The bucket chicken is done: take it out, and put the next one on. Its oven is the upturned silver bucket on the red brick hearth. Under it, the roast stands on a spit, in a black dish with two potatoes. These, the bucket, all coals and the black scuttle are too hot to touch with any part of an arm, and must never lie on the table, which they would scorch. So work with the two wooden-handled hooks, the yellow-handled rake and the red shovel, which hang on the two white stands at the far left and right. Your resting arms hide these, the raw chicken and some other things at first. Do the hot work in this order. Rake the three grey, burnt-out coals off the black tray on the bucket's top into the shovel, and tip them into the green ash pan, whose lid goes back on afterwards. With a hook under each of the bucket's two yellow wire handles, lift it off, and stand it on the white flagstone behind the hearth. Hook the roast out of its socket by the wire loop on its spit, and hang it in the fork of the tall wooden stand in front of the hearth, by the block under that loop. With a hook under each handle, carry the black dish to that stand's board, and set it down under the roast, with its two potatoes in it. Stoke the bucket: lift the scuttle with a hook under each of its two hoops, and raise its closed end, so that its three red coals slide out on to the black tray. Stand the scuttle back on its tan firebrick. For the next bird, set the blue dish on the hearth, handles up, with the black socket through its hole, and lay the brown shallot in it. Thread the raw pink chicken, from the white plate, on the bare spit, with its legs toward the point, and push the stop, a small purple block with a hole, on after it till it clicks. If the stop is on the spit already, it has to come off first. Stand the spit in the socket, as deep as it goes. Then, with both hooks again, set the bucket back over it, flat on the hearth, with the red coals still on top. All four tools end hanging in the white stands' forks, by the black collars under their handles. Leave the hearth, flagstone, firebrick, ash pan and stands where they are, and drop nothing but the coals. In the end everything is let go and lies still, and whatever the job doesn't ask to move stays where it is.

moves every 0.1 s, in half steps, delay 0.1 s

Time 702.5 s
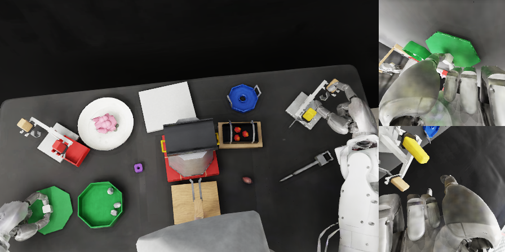C571 R596723342442551563427502432045e593717215 L399764271547586518465500594019e404687175

L500502500500500500492
L500500500500500500492
L500468500
L498436500
L498424500
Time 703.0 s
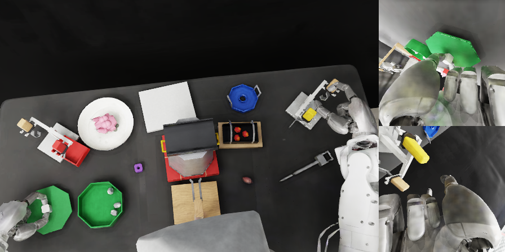C571 R596723342442551563427502432045e593717215 L399758272547586518464500593019e403683174

L500426498
L500460498e487462492
L500492498e492480501
hold
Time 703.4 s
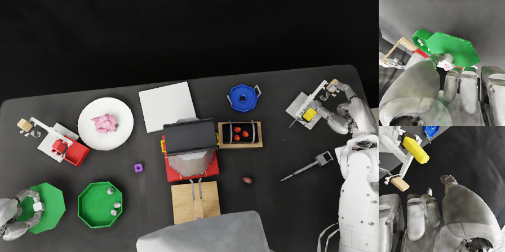C571 R596723342442551563427502432045e593717215 L399749271547586517465500594019e401676171

hold
hold
L548510502498506500490e509518495
L655528507498524498490e528556491
L732518518502538498490e545584496
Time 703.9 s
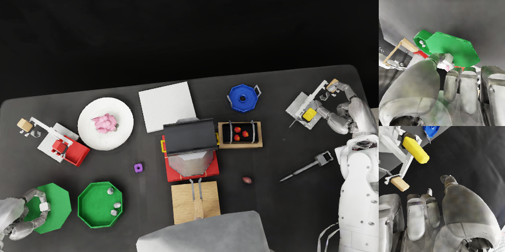C571 R596723342442551563427502432045e593717215 L408751272548587514470501595019e402678171

L694492526508530499490e540572503
L584486517506512499490e520532503
L516496503
hold
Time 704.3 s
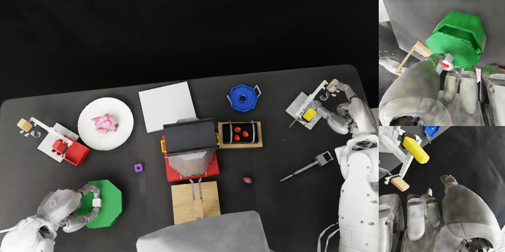C571 R596723342442551563427502432045e593717215 L438751275550586508486499599019e408689171

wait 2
L500508500
L500516500
L502516500
L502514500
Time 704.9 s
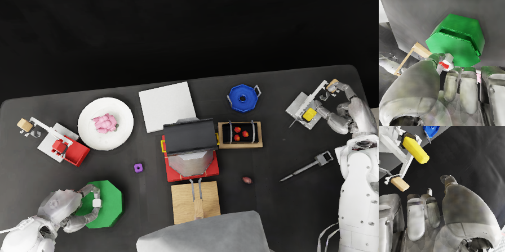C571 R596723342442551563427502431045e593717215 L438754275550586508486499599019e408690171

L500512500
L500512500
L500506500502500500531
L502502502502500500531
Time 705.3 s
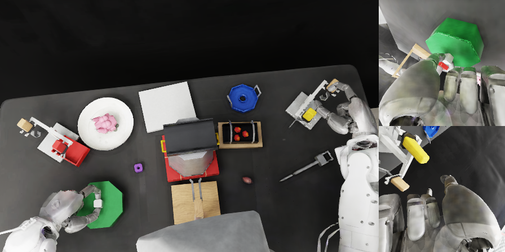C571 R596723342442551563427502431045e593717215 L438756275550586509485499599021e409691171

L500500500500500500521
hold
hold
hold
